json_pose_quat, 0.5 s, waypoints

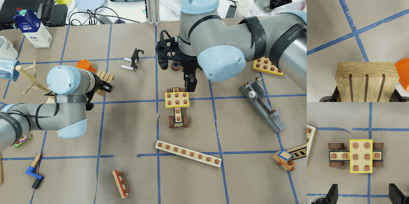R 521 -108 218, -2 0 -100, 100 1 -2, 76. L 588 221 113, 47 -2 -88, 34 93 16, 69. Camera 177 -20 802, 42 4 -91, -2 -100 -5
{"right": {"position": [0.521, -0.108, 0.218], "rotation": [0.007, -0.703, -0.711, 0.006], "gripper": 0.076}, "left": {"position": [0.588, 0.221, 0.113], "rotation": [0.242, 0.189, 0.951, 0.037], "gripper": 0.069}}

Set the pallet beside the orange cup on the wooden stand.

{"right": {"position": [0.522, -0.108, 0.218]}, "left": {"position": [0.598, 0.278, 0.030], "rotation": [0.257, -0.006, 0.966, 0.003], "gripper": 0.029}}
